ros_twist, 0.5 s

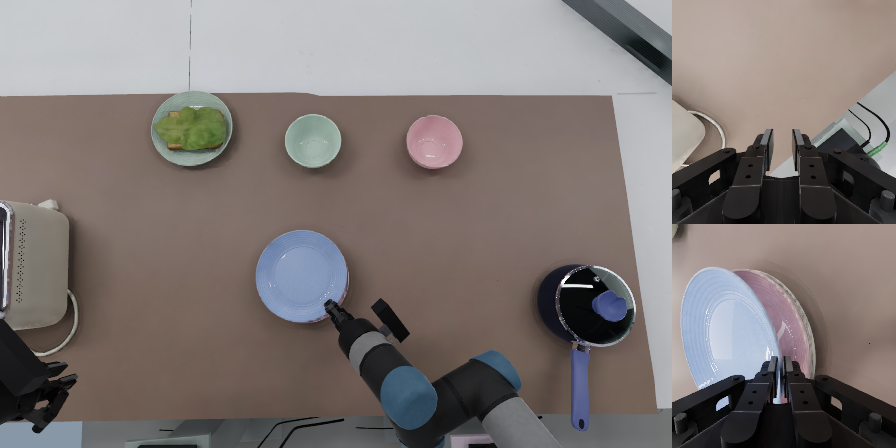R 410 1 75, 43 40 -81, -61 -53 -58, 6. L 322 405 300, -3 -1 -100, -67 -74 3, 18. Camera 444 3 869, 18 -1 -98, 0 -100 1

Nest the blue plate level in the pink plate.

right_twist: {linear: {x: 0.000, y: 0.000, z: -0.006}, angular: {x: 0.00, y: 0.00, z: 0.00}}
right_gripper: {position: 0.000}
left_twist: {linear: {x: 0.000, y: 0.000, z: 0.000}, angular: {x: 0.00, y: 0.00, z: 0.00}}
left_gripper: {position: 0.018}
